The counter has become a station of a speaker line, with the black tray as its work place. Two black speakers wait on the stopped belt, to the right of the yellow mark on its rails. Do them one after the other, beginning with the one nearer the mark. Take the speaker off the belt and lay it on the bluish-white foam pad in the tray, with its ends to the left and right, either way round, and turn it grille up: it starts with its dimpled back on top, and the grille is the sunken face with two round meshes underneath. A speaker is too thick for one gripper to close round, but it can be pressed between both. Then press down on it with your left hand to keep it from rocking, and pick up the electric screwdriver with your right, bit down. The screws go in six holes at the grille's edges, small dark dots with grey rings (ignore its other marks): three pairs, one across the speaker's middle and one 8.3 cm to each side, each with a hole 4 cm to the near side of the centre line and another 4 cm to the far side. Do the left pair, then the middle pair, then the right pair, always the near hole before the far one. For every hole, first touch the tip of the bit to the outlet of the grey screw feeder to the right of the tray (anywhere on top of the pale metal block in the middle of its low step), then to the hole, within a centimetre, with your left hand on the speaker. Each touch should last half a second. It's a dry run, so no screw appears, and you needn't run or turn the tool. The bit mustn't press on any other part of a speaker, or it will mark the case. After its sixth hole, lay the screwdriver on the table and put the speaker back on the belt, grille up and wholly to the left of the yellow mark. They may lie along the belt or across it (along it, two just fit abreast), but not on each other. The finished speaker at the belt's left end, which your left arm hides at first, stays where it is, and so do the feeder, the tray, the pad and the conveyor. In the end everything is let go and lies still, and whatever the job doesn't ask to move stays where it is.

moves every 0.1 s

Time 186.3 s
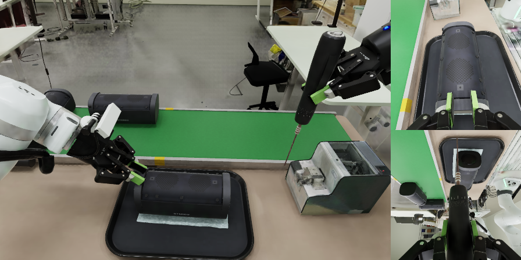C538 R554567365424565499501500400037e606513246 L469620358578563496495500400030e395510266

R465494500 L498507500
R463495500 L498507500
R463495500 L498507500
R463495501 L498507500
R463495502 L499507500
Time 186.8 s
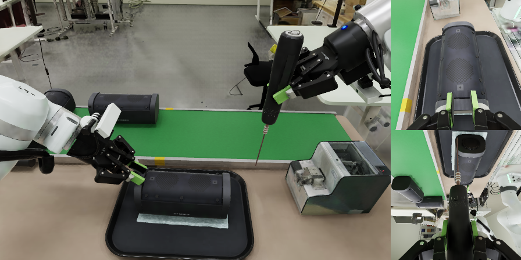C538 R536567365424565499501500400037e604512246 L469620358578563496495500400030e395510266

R463495502 L499507500
R463495501 L498507500
R463494501 L498507500
R463494501 L498507500
R463494502 L498507500
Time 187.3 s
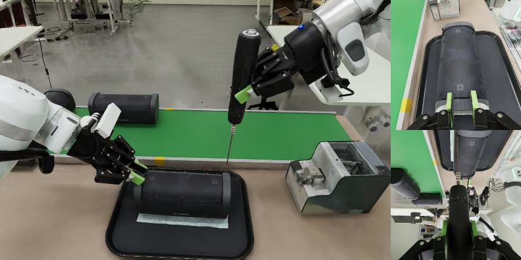C538 R520567365424565499501500400037e603512250 L469620358578563496495500400030e395510266

R462495502 L499507500
R462496502 L499507500
R464496501 L498507500
R477495501 L498507500
R482495501 L498507500
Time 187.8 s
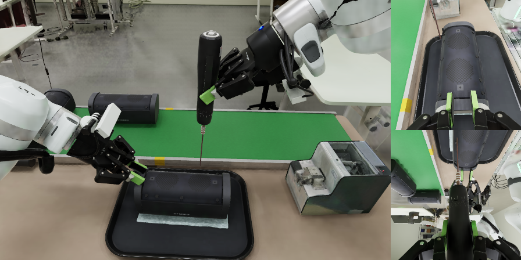C538 R503568365424565500501500400037e600511255 L469620358578563496495500400030e395510266

R483495501 L498507500
R479497500 L499507500
R482496501 L499507500
R489495501 L498507500
R491497501 L498507500
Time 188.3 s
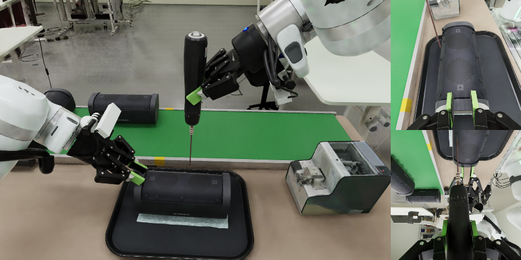C538 R497569365424565500501500400037e598510258 L469620358578563496495500400030e395510266

R492500500 L498507500
R492502500 L498507500
R493501500 L499507500
R493501500 L498507500
R494499500 L498507500
